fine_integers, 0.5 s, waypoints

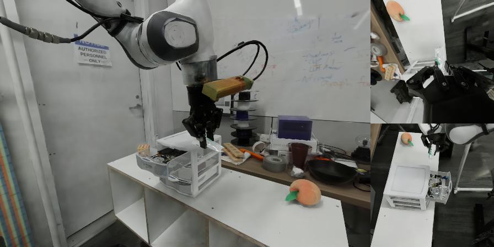R 603 -149 211, 16 0 -99, -96 22 -16, 27. Camera 213 -385 361, 76 61 -20, 62 -78 -4
60313,-14915,21073,-18786,23541,-1545,2682

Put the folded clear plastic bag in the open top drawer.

57280,-847,19556,-20110,21648,-2733,26
